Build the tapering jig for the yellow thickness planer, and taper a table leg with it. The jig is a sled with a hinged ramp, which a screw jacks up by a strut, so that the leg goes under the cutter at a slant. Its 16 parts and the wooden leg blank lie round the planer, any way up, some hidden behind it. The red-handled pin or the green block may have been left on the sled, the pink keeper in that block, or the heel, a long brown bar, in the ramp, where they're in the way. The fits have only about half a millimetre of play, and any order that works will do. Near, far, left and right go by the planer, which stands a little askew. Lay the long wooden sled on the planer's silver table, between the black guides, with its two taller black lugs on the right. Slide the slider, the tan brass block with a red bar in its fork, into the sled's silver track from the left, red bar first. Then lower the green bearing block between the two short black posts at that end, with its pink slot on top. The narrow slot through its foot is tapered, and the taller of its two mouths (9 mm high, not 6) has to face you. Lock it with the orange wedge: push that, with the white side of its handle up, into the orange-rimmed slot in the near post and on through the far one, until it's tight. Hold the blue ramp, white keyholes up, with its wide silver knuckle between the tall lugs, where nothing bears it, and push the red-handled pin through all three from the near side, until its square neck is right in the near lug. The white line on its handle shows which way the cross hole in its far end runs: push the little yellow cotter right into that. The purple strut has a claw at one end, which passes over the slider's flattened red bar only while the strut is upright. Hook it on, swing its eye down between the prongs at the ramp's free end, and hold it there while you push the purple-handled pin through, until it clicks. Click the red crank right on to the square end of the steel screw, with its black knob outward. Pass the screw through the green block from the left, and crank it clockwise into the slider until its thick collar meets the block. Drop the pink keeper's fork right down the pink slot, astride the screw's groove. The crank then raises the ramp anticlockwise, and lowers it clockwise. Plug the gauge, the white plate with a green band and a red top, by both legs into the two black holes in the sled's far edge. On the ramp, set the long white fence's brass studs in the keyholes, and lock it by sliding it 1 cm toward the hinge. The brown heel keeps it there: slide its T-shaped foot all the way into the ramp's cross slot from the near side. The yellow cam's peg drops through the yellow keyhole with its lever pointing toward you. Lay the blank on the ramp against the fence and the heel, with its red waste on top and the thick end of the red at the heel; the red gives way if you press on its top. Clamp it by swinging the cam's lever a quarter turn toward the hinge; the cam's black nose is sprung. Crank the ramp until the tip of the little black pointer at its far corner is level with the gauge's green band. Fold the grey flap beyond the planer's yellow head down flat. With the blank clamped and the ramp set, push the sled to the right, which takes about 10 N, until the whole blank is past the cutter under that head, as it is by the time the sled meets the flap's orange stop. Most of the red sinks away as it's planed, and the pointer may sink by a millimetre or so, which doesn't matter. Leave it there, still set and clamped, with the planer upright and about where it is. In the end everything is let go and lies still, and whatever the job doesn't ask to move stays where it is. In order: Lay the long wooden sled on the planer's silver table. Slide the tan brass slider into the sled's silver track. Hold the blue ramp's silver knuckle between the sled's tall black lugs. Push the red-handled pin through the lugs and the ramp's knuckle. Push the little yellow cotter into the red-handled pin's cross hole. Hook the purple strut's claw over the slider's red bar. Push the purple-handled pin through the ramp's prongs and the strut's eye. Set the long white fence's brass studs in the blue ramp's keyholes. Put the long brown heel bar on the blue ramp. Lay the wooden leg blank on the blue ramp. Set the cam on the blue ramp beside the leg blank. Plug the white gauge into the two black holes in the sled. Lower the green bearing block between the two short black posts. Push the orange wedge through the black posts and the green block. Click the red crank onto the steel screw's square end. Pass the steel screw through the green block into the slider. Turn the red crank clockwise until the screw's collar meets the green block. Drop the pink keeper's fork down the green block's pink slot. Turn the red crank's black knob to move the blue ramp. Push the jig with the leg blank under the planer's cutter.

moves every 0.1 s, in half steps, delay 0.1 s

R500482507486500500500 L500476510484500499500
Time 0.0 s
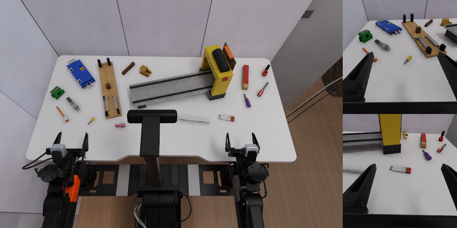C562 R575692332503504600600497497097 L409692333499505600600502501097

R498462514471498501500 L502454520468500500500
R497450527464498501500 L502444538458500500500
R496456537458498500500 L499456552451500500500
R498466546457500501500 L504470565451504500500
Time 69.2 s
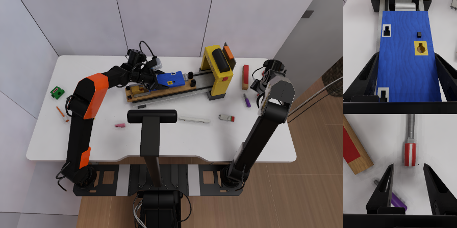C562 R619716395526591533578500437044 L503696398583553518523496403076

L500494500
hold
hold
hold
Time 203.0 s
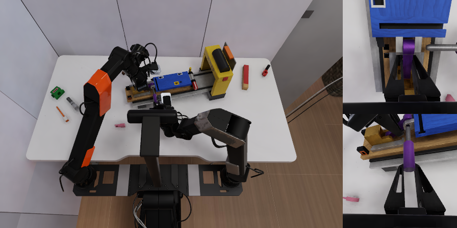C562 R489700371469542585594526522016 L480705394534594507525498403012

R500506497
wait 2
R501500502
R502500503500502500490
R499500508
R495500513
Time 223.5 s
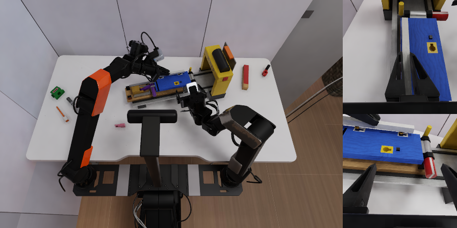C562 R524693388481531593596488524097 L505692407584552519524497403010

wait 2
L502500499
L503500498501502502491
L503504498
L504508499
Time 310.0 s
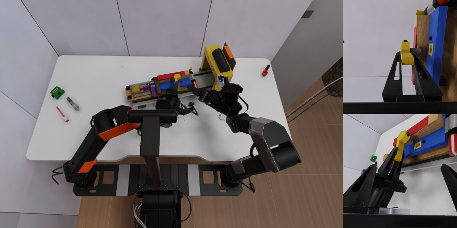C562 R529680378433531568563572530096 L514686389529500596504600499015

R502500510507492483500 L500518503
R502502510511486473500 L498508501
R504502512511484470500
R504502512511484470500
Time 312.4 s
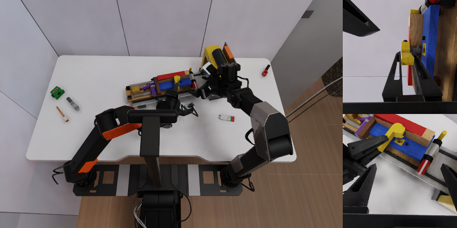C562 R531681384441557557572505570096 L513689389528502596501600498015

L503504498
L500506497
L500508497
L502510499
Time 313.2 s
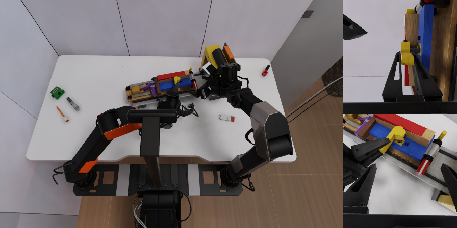C562 R531681384441557557572505570096 L514690389527501596502600498015

L502510499
L503510498
L502508499
L503508498
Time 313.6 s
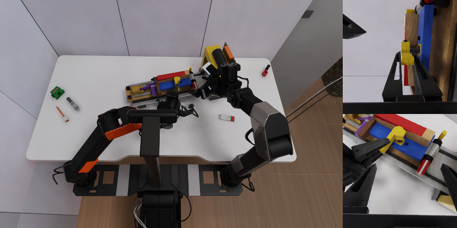C562 R531681384441557557572505570096 L514691389527501596503600498015

L502508499
L502508499
L502506499
L502506499
L502506499
L502506499
L500506500
L500504500
hold
L500488500
L500488500
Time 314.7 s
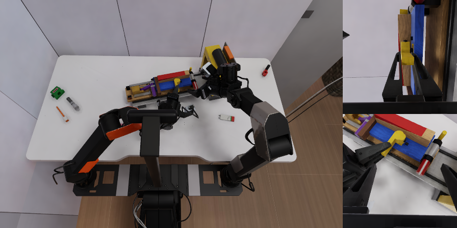C562 R531681384441557557572505570096 L514693389527503596500600497015

L500490500
L500498500
L499504498
L499510498
L499514498
L502520499
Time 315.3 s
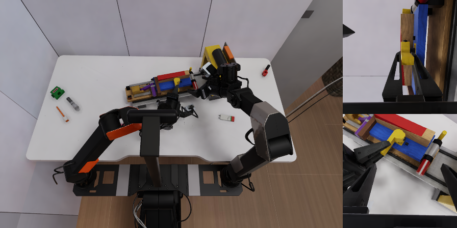C562 R531681384441557557572505570096 L513693389527501596503600498015

L502518499
L500514500
L500506500
L500504500
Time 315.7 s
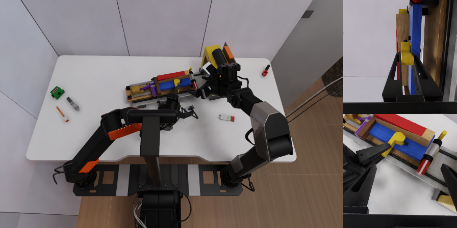C562 R531681384441557557572505570096 L514695389527502596501600498015

L500504500
L500504500
L500504500
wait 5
L500504500
L500508500
L500506500
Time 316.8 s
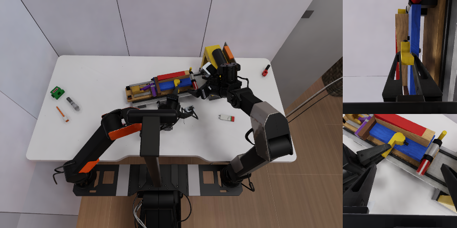C562 R531681384441557557572505570096 L514695389527501596502600498015

L500506500
L500504500
L500504500
L500504500
L500504500
L500504500
L500504500
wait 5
L500502500500500500515
L500504500500500500515
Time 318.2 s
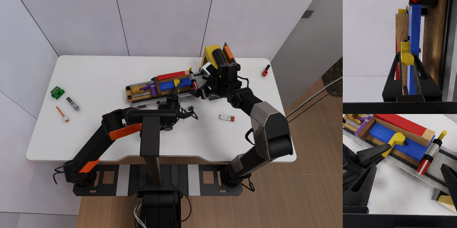C562 R531681384441557557572505570096 L514695389527501596502600498016

L500502500500500500512
L501492502
L501490502
L500490500
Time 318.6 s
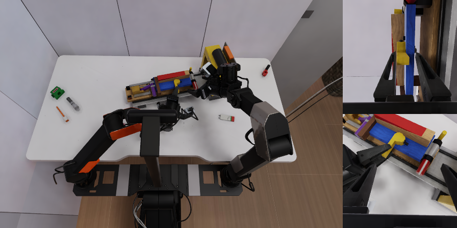C562 R531681384441557557572505570096 L514697389527502596501600497028

L498492501
L498494501
L500496500
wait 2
L496496483
L490494468
L488492452
L488492445
L508484470495514496500
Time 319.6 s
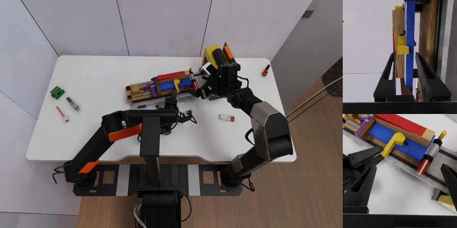C562 R531681384441557557572505570096 L511696382527502596502600497028

L530476498488526494500
L531464517483528490500
L525454526484526487500
L519452521481526487500
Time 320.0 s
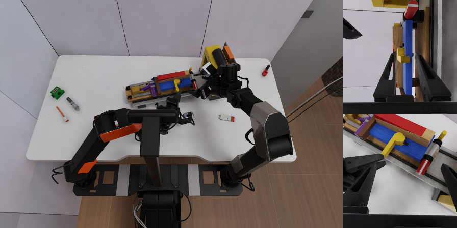C562 R531681384441557557572505570096 L518694382546511588505599485028

L515452514479526488500
L507454507478526489540
L503454505475524488540
L497458502473522489540
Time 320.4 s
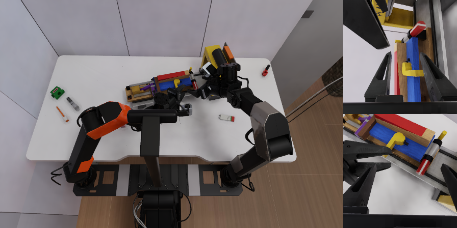C562 R531681384441557557572505570096 L522688383564522574506594466062

L496458501475522488535
L492464499473520489523
L490470500472520491509
L488474501472520491500
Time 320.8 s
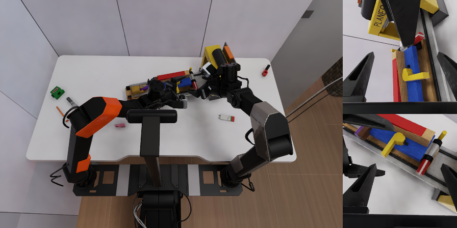C562 R531681384441557557572505570096 L522684381577532556505584446096

L486476505472518491500
L483482507470518492500
L482488510470518492500
L480492517469516490500
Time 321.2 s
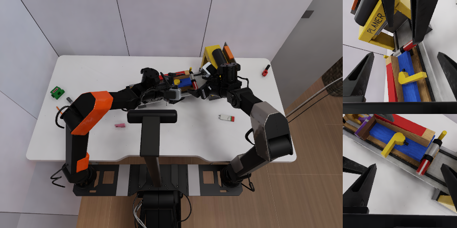C562 R531681384441557557572505570096 L520680381586536536500570428096

L480496521467516491500
L476504529468516493500
L474510535467516491500
L468516544467514491500
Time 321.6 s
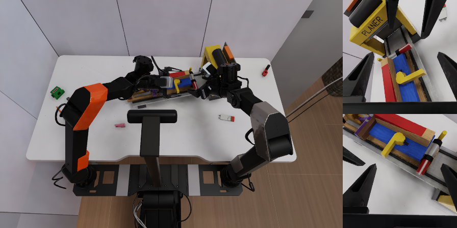C562 R531681384441557557572505570096 L516678383593535515494552415096

L463522552469514490500
L456528560468514488500
L451534566468512488500
L465532551478506493500
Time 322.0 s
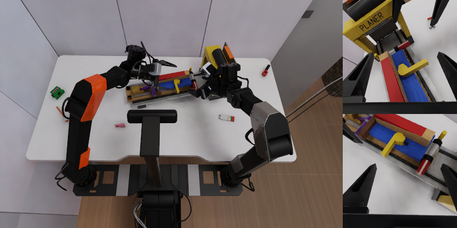C562 R531681384441557557572505570096 L508679392596526496487534407096

R474512501497502495500 L485528530490500500500
R445524502492502489500 L500516507
R425530501489498488500 L503506498
R452522502493498493500
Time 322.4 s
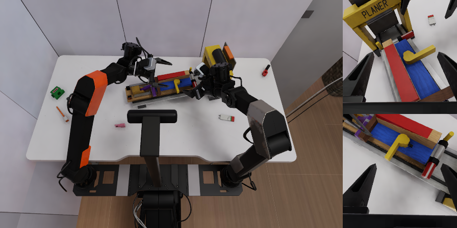C562 R523684385445562556573503568096 L506682396596526496488530405096

R453526503492498491460
R449528507489502488460
R437526505490498490460
R453528503492498491460
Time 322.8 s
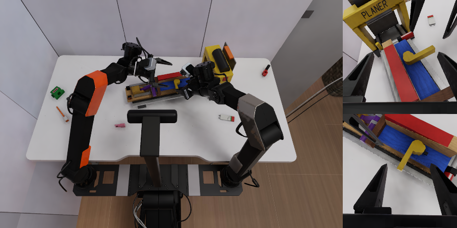C562 R514687385449568553574502568051 L506682395596526495487530406096

R463526504494498492460
R470522502494500492466
R472520502494500495482
R477516502495500496500
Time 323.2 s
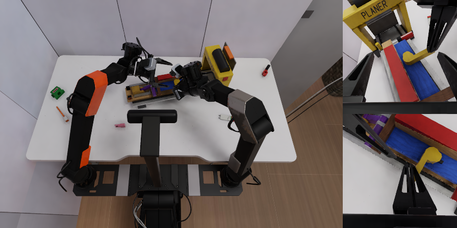C562 R507691386452572550573501568000 L506682395596526495487530406096

R484514501
R491514501
R497516502
R498518501
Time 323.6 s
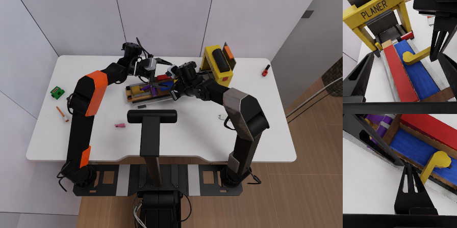C562 R505693386453573550574501568000 L506682395596526495487530406096

R502520499
R502514499
R500508500
hold
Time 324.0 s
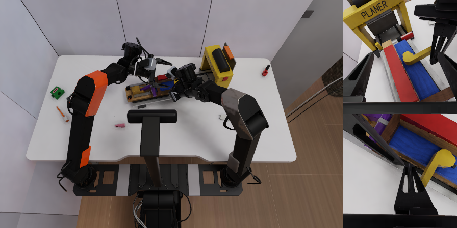C562 R505695386453573550574501568000 L506682395596526495487530406096

hold
hold
R510502500500498497500
R518500502
R523498501
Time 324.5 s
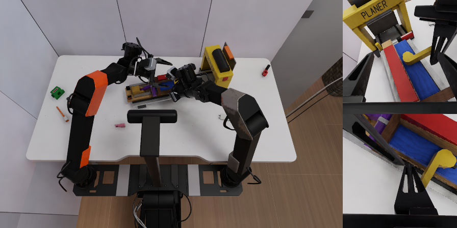C562 R506696386454574549573500568000 L506682395596526495487530406096

R524498500
R524496500
R524496503
R525494504
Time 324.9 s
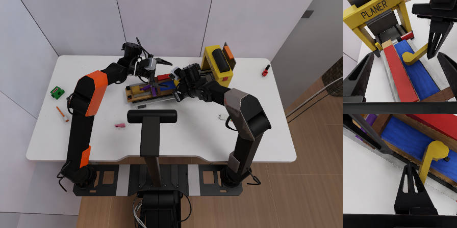C562 R510696386454574549573500568000 L506682395596526495487530406096

R527494503
R529496504
R529496504
R532496504
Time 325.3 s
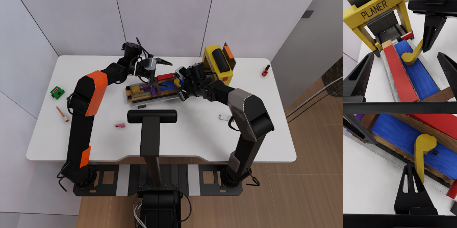C562 R515696387454574549573500568000 L506682395596526495487530406096

R531496503
R530496508
R527496511
R520498515
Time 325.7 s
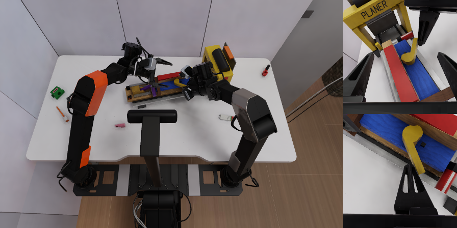C562 R521696388454574549573500568000 L506682395596526495487530406096

R514498517
R511496519
R509500520
R508500519
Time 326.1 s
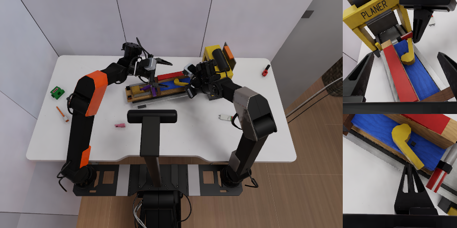C562 R523696391453574549573501569000 L506682395596526495487530406096

R507500517
R506500515
R505500514
R502500513
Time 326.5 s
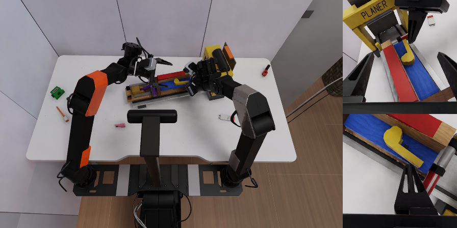C562 R524696393454574549573500568000 L506682395596526495487530406096

R501498512
R500498507
R501498504
hold
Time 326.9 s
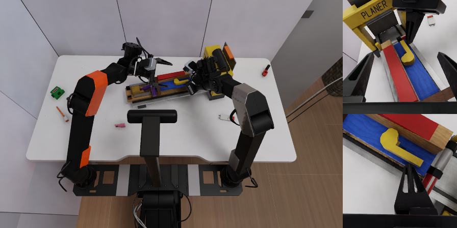C562 R524696394454574549573500568000 L506682395596526495487530406096

R501498504
R501498504
R501498504
hold
R502484489
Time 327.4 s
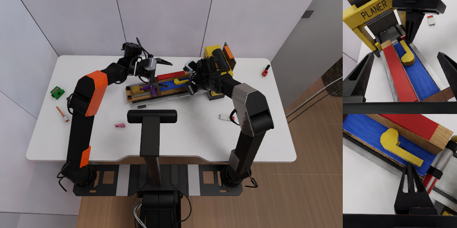C562 R524696394454574549573501568000 L506682395596526495487530406096

R503468476
R509458464494508502500
R513454459489516505500
R519466457484522509540
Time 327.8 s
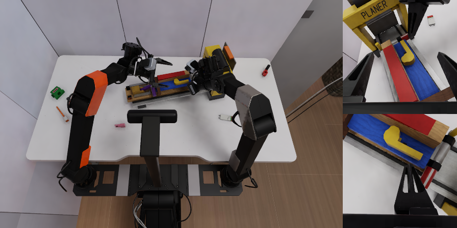C562 R526691390456576548577505563000 L506682395596526495487530406096

R524478457480526509540
R532490458477528509537
R533494460477530509517
R537500462476530507505
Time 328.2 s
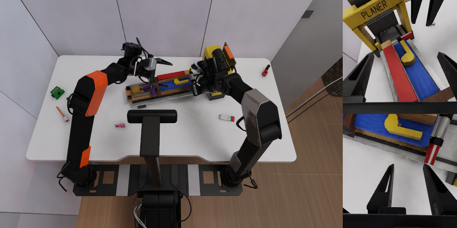C562 R530689383459580544587520545047 L506682395596526495487530406096

R538502464477528506500
R540506467479530508500
R542508469479532508500
R544512469477532506500
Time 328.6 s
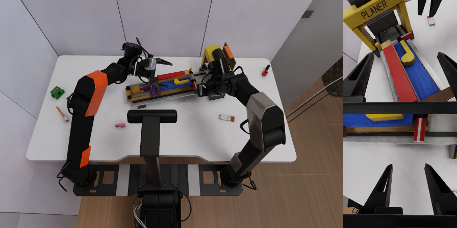C562 R538690378464584540593530520047 L506682395596526495487530406096

R544514472476530507500
R542516473476530507500
R543518475476532507500
R542522473476532507500
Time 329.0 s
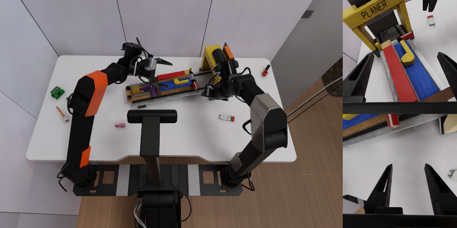C562 R547693374468588534593536494047 L506682395596526495487530406096

R543522475476532507500
R542522476477532509500
R540522477477532509500
R540524477477532509500
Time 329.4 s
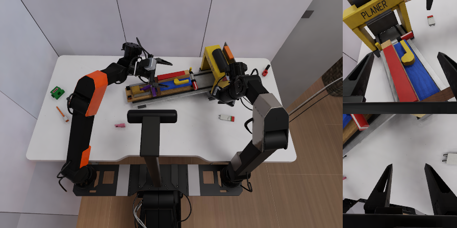C562 R555696371470591528586539468047 L506682395596526495487530406096

R538524478477532509500
R536526478477532509500
R534524479477532509500
R534524479476532512500
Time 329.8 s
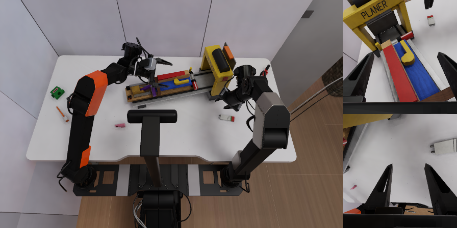C562 R562700368470593523574538444047 L506682395596526495487530406096

R534524479476534512500
R532526480476534512500
R530524479478532510500
R528524481478534510500
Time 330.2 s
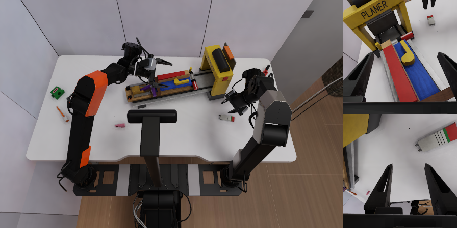C562 R569704366467593518555534424047 L506682395596526495487530406096

R526522482478534513500
R526522482478532513500
R526522482478534513500
R523522484478534513500
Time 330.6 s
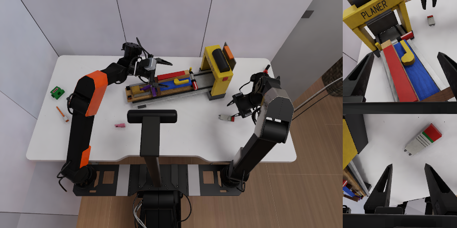C562 R575708364463592515532527409047 L506682395596526495487530406096

R521522485479532512500
R520520486479532512500
R517520486478532510500
R509514489484520509500
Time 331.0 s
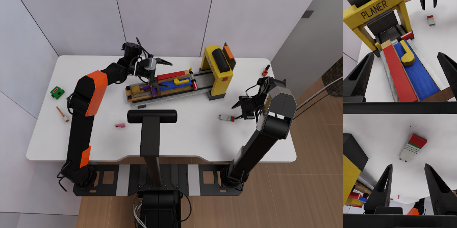C562 R580711362460591512508517402047 L506682395596526495487530406096

R506512491486516508500
R509510492486520508500
R509510492486520508500
R504506495491512504500
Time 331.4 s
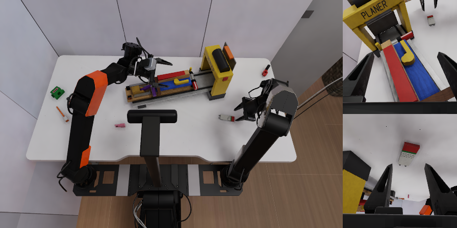C562 R582713361458590510495509401047 L506682395596526495487530406096

R504506495489512505500
R505508494487518506500
R508512494486522508500
R503508493489514505500
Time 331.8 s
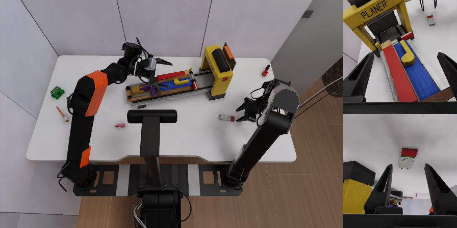C562 R583715361456589509483502401047 L506682395596526495487530406096

R498504494494504502500
R497500495
R497500495
R497500495
R497500495
R497498495
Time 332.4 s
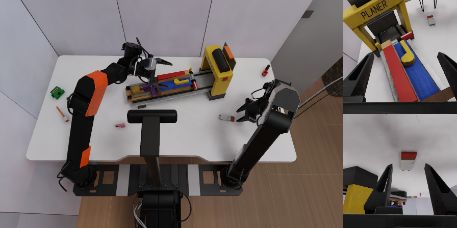C562 R584715361455589508481500402047 L506682395596526495487530406096

R498500497
hold
hold
R491510501500502503500
R485518503
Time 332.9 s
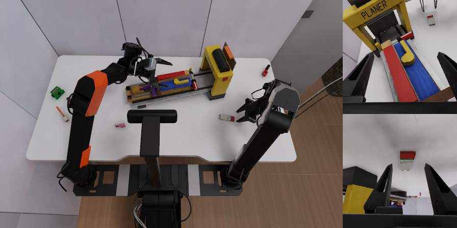C562 R583716361455589508480499402047 L506682395596526495487530406096

R484522501502500503500
R486518500
R488516501500500503494
R490514502498500501494
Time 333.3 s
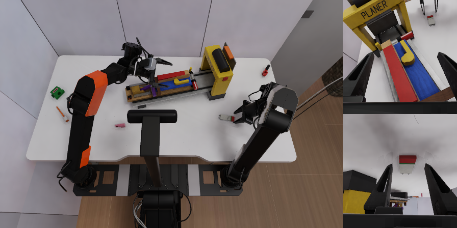C562 R581719361454588509480500402046 L506682395596526495487530406096

R492516503
R493516500
R493514500
R496508501500500500460
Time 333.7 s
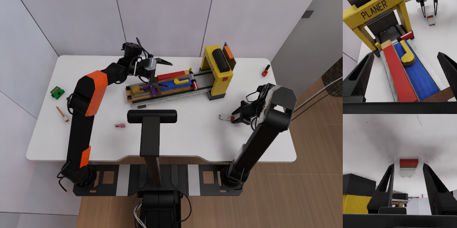C562 R579722361454588509479499402042 L506682395596526495487530406096

R498504501500500500460
R499502498500500500474
R499502498500498500476
R500502500500498500476
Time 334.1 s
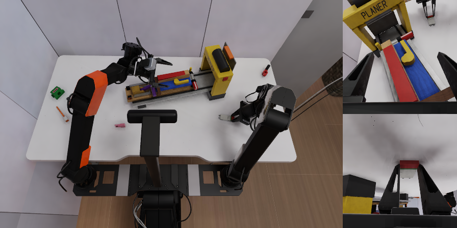C562 R579722362453588509479499402025 L506682395596526495487530406096

R500502500500500500476
R500502500
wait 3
R501482502503498500490 L471508501492498506500
R502464503 L441514500484496511500
R503456505 L433512505484494511500
R509456516514492495490 L429508506484492511500
R510456522521484492490 L427514500479494512500
